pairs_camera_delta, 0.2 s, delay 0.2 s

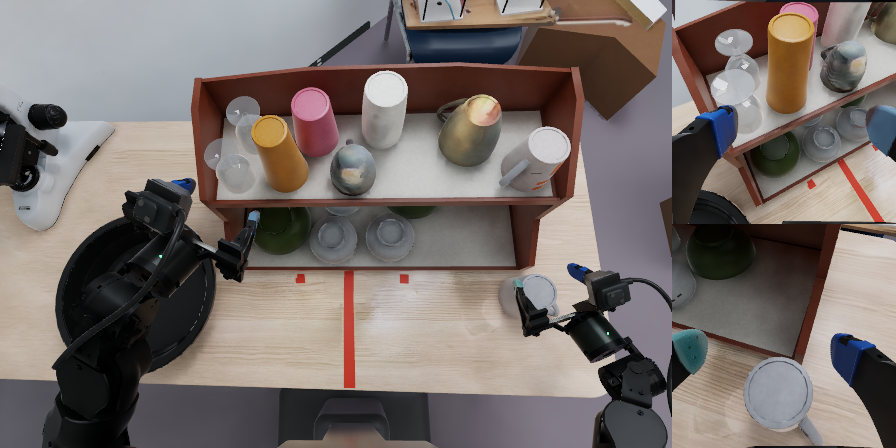R 353 90 679, -23 -63 74, 96 -29 6, 91. L -149 -31 523, 41 -62 67, 90 40 -17, 90. Camera 850, -6 -28 -96

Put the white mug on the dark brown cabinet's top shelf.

R: position x=+20 y=+33 z=+10 rotation rx=-3.5 ry=+0.6 rz=-7.2 grip=+1 | L: position x=+0 y=+0 z=+0 grip=-1
